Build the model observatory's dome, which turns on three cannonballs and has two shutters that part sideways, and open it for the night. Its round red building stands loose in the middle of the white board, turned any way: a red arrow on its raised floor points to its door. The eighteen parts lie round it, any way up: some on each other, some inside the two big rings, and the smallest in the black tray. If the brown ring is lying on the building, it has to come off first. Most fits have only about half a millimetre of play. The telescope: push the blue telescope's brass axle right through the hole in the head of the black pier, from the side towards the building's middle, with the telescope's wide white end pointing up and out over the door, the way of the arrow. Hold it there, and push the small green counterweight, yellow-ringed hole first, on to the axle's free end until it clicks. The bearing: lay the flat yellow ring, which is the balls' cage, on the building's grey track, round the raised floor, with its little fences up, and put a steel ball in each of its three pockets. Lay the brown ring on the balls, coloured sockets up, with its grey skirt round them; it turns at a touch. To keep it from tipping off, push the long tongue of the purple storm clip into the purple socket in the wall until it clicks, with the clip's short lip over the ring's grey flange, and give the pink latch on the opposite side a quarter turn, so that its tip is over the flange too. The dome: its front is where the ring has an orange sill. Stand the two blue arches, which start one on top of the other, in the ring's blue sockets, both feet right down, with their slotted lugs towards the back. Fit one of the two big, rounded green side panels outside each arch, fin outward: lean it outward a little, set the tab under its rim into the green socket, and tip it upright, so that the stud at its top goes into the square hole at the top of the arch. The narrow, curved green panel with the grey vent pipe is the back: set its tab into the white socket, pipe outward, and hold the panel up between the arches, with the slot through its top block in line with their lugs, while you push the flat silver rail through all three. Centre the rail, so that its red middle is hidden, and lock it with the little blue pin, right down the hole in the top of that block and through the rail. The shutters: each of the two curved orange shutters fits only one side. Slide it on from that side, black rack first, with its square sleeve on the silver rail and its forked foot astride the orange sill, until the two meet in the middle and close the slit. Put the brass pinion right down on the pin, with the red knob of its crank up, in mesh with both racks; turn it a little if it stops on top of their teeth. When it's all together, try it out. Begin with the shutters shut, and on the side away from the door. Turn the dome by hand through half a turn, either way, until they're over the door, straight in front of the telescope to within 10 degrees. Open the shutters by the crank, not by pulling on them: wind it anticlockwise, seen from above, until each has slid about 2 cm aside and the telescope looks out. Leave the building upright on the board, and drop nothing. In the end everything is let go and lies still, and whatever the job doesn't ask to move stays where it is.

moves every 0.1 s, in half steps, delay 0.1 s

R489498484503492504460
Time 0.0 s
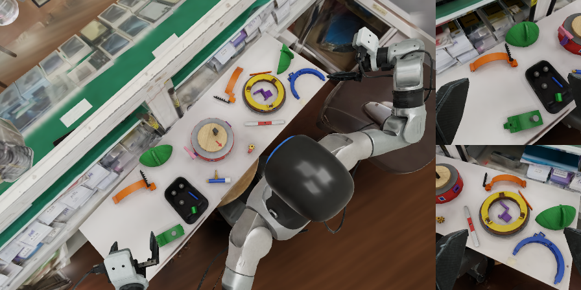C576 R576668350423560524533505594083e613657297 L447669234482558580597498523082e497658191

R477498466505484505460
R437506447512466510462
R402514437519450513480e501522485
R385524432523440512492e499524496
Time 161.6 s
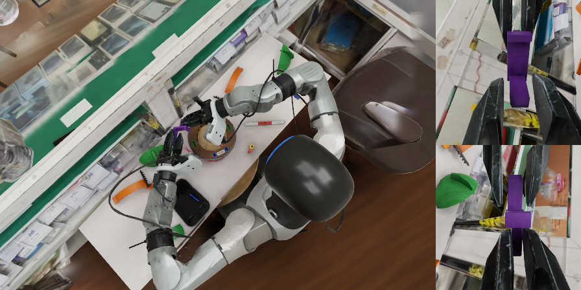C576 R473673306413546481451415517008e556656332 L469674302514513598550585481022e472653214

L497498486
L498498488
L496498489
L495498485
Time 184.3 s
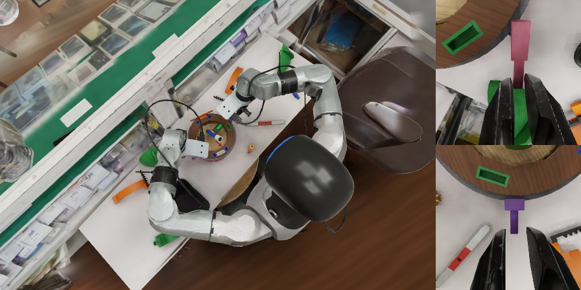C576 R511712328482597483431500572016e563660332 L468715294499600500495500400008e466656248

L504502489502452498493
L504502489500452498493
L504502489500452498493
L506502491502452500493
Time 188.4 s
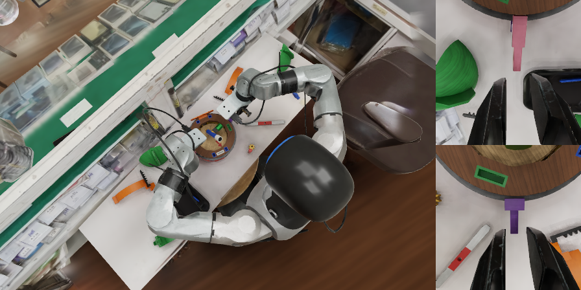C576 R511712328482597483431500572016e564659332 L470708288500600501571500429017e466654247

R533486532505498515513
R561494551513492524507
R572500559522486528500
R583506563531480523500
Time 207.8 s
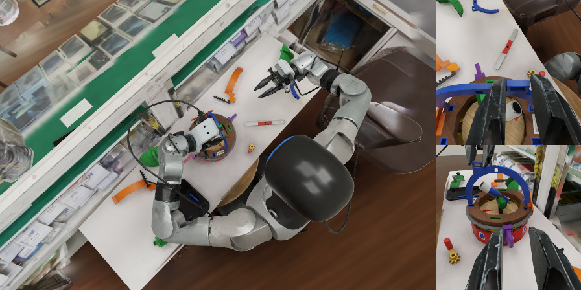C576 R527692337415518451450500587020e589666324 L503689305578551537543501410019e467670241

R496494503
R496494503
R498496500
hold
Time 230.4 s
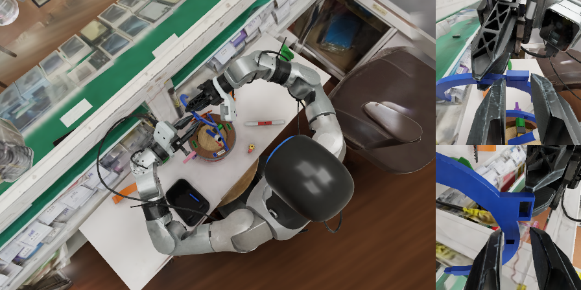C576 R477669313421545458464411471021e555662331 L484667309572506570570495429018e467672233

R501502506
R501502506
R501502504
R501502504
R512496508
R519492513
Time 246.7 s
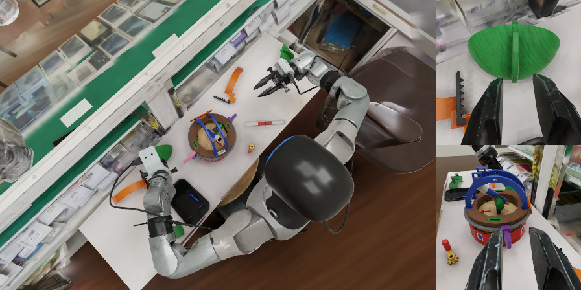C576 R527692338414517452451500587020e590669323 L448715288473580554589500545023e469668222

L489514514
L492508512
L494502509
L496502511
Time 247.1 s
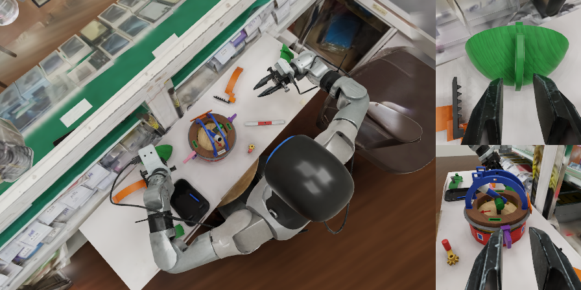C576 R527692338414517452451500587020e590669323 L447718289472580553589501545023e469670224

L496502513
L495504515
L494504513
L496500511
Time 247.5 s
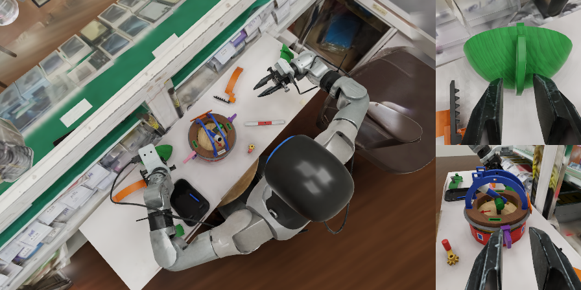C576 R527692338414517452451500587020e590669323 L446719290472580553589501545023e469671225

L498496509
L500494508
L500494508
L500494508
L500494508
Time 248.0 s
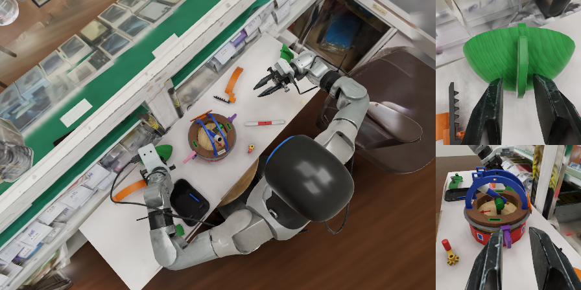C576 R527692338414517452451500587020e590669323 L446720291472580553589501545023e469671225

L499496506
L501498504
hold
hold
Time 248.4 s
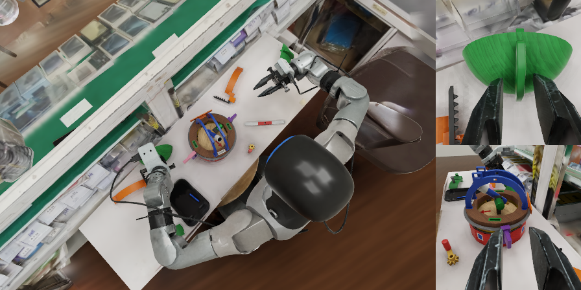C576 R527692338414517452451500587020e590669323 L446719292472580554589501545023e469671226

L500498500500500500478
L500498500500500500478
L500500500500500500491
L502502500500500500495
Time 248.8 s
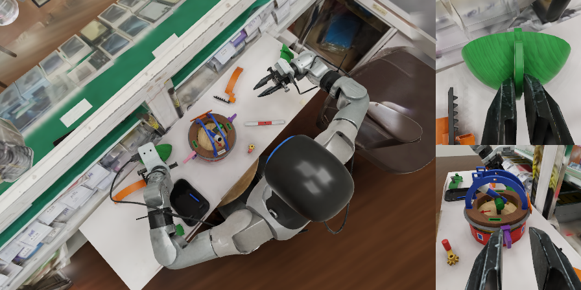C576 R527692338414517452451500587020e590669323 L446719292472579554589500545006e469671226

L500500500500500500495
L500500500500500500495
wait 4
L500486498
L500470498
L502458500
L500452502
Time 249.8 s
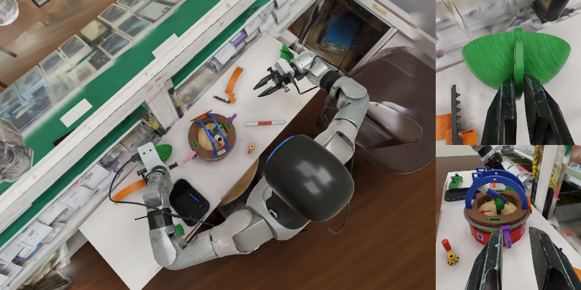C576 R527692338414517452451500587020e590669323 L446717291472580554589501545006e468670225

L500468500
L500482500
L498492500
L496492501
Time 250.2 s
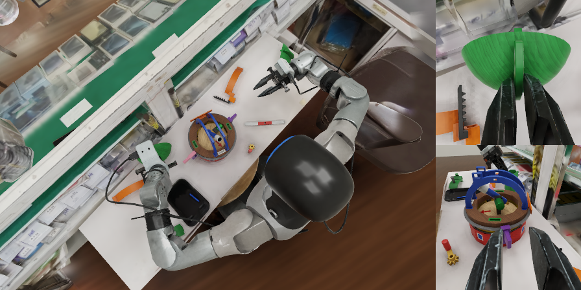C576 R527692338414517452451500587020e590669323 L446713292473580554589500545006e468668225

L496492501
L496492501
L496492503
L498496502
hold
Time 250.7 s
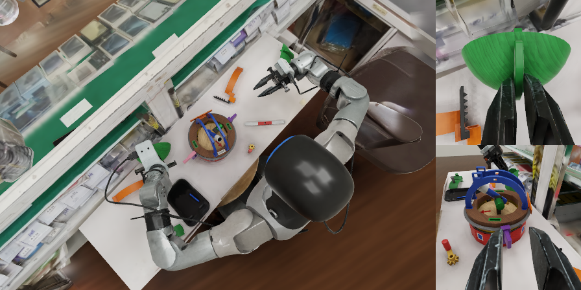C576 R527692338414517452451500587020e590669323 L446712292472579554589501545006e468668225

hold
hold
L511482496500512500495
L523464494502526502495
L545448491503550506495
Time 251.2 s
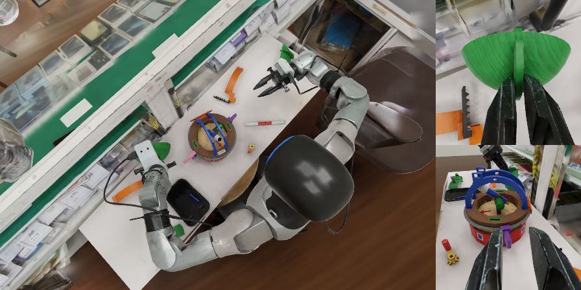C576 R527692338414517452451500587020e590669323 L446710291474579555591500542006e468666224

L560442493505566507495
L566446493505574505495
L569452497505576503495
L564458504506576501495
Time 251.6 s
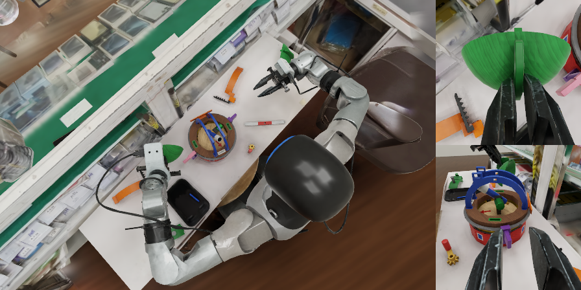C576 R527692338414517452451500587020e590669323 L456700289496577564600501506006e469659219

L558466505506574499495
L554478508507574495495
L551486511507574493495
L547496520510572490495
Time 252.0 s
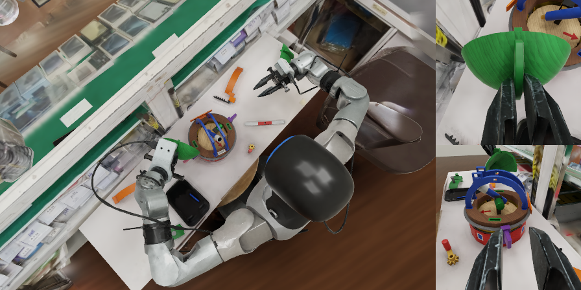C576 R527692338414517452451500587020e590669323 L467693292528573563592499460006e469658220

L541504525512570490495e483552558
L534512526512562490495e488552563
L524514528512556490495
L515514524513544491495
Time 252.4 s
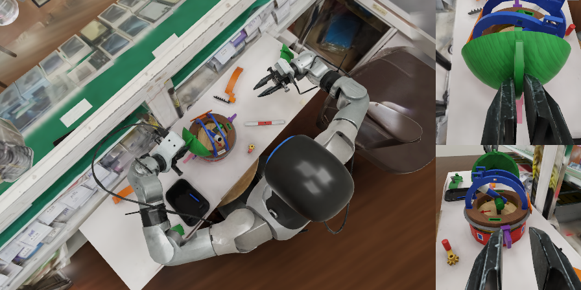C576 R527692338414517452451500587020e590669323 L476693297558563551568498426006e467666230

L514520522511538492495
L511522514507528495495
L509520513506522497495
L505514503502512500495
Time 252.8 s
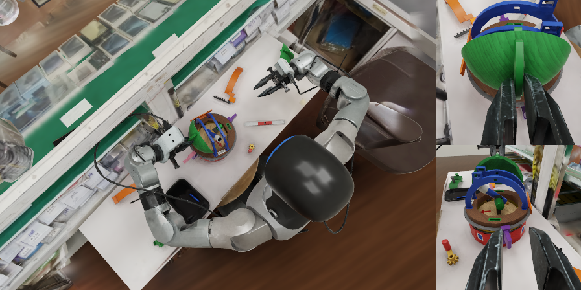C576 R527692338414517452451500587020e590669323 L478695301571556542551500414006e467671239

L504508501500506500495e498492509
L504504499e496488503
L506502499
L506502501
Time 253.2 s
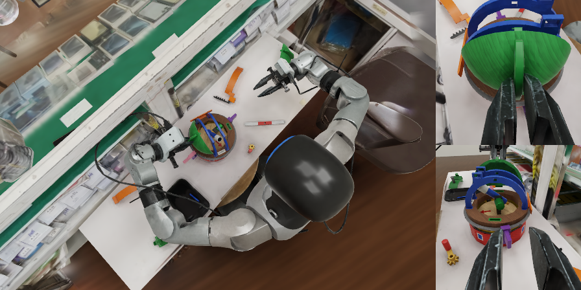C576 R527692338414517452451500587020e590669323 L478697301572557540548501412006e467671241

L504498501
L504498501
L504500501
hold
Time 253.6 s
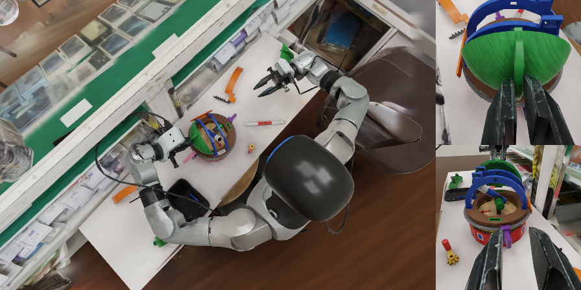C576 R527692338414517452451500587020e590669323 L478697301573556539547500412006e467671241

hold
hold
hold
L498502502
L499506504
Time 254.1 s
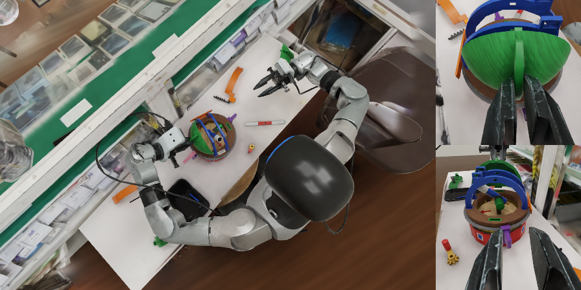C576 R527692338414517452451500587020e590669323 L479697302573556539547500412006e467671241

L496510503
L496512499
L496510499
L497508496e498492502
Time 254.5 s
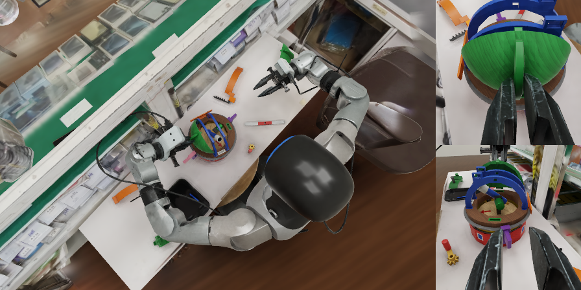C576 R527692338414517452451500587020e590669323 L479698302573555540547501412006e467671242

L499508496
L500504498
hold
hold
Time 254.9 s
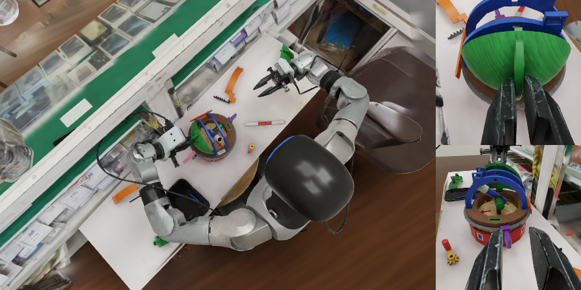C576 R527692338414517452451500587020e590669323 L479698302573556539547500412006e467670242

hold
L498504498
L496504499500502498495
L498504498
hold
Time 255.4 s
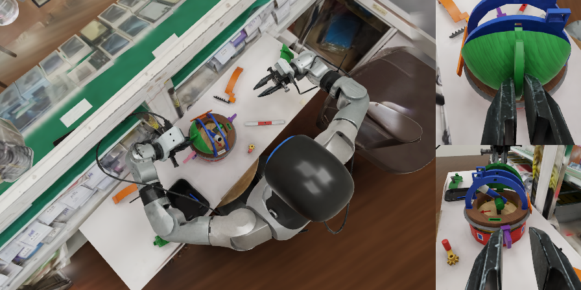C576 R527692338414517452451500587020e590669323 L478699302573556539547500412006e467670242

hold
L502502498
L502504498
L502506500e498488500
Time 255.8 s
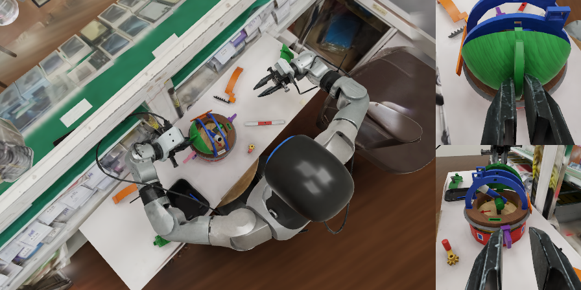C576 R527692338414517452451500587020e590669323 L478699302573556539547500412006e467670243

L502506500e496486501
L500506500
L498506500
L496504501
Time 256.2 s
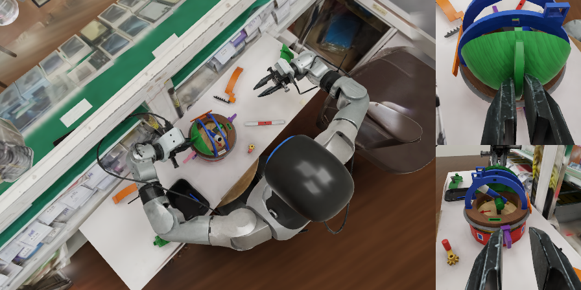C576 R527692338414517452451500587020e590669323 L478700302574555538546499411006e466669243

hold
hold
hold
hold
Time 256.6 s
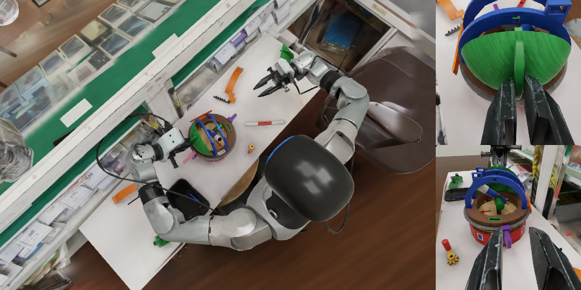C576 R527692338414517452451500587020e590669323 L478701302574555538546500411006e466669243

hold
L500500498
L500500500
L502502500
L502504498
L502506498
L499506496
L500506498e498488498
L500506498e498488498
